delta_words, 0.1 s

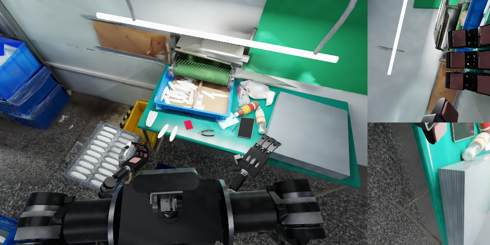R 423 1151 458, -4 36 93, 100 -1 5, 117, tips -37 84 167, 70 211 227, 66 239 202, 66 258 170. L -353 1238 576, -52 22 83, -85 -1 -53, 31, tips -20 -100 156, -35 -129 147, -38 -149 123, -38 -167 96. Camera 1259, 0 86 52, 100 0 0

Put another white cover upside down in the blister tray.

Ri500500500m500500500 L right 27 up 9 away 2 tipaway 4 cw 8 tipleft 20 close 1t501500501i499501500m500501499r500500500
